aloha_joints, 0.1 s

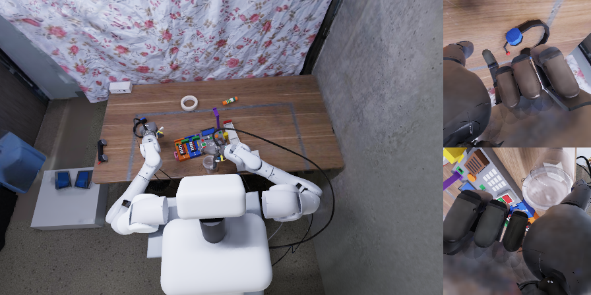R joints -45 -45 -45 -137 -59 -8 55, 375 20 115, 2 1 -100, -88 -47 -2, 91, tips -58 -104 237, -61 -211 242, -20 -140 138, -1 -142 133, 16 -149 128. L joints 56 42 19 -119 61 48 -39, 559 316 106, 8 -4 -100, 72 70 3, 14, tips -81 149 211, -80 175 215, -43 152 124, -25 150 119, -8 162 112. Camera -192 -21 1305, 47 -1 -88, -6 -100 -1
[0.983, 0.731, 0.330, -2.075, 1.067, 0.834, -0.681, 0.15, -0.081, 0.149, 0.211, -0.080, 0.175, 0.215, -0.043, 0.152, 0.124, -0.025, 0.150, 0.119, -0.008, 0.162, 0.112, -0.789, -0.778, -0.778, -2.394, -1.024, -0.145, 0.967, 0.97, -0.058, -0.104, 0.237, -0.061, -0.211, 0.242, -0.020, -0.140, 0.138, -0.001, -0.142, 0.133, 0.016, -0.149, 0.128]

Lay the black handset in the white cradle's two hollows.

[0.991, 0.743, 0.295, -2.055, 1.031, 0.858, -0.673, 0.18, -0.081, 0.149, 0.211, -0.080, 0.175, 0.215, -0.043, 0.152, 0.124, -0.025, 0.150, 0.119, -0.008, 0.162, 0.111, -0.789, -0.777, -0.778, -2.394, -1.024, -0.145, 0.967, 1.00, -0.058, -0.104, 0.237, -0.061, -0.211, 0.242, -0.020, -0.140, 0.138, -0.001, -0.142, 0.133, 0.016, -0.149, 0.128]
